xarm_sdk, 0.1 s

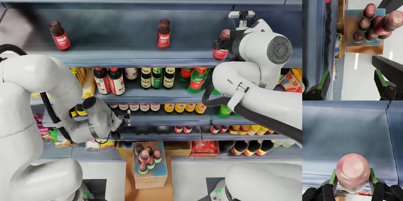R 519 -290 425, 76 7 -65, 10 -99 2, 56. L 354 170 -77, 3 -30 -95, -99 -11 0, 80. Camera -119 24 1025, 52 -2 -85, -1 -100 2
right.set_servo_cartesian([518.7, -289.6, 424.6, 178.3, -49.8, 7.2])
right.set_gripper_position(558)
left.set_servo_cartesian([354.3, 170.1, -77.3, 179.7, -17.4, -83.9])
left.set_gripper_position(794)

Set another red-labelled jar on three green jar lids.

right.set_servo_cartesian([469.2, -291.8, 420.4, 179.8, -49.9, 7.2])
right.set_gripper_position(394)
left.set_servo_cartesian([359.1, 179.0, -55.7, 180.2, -12.6, -76.9])
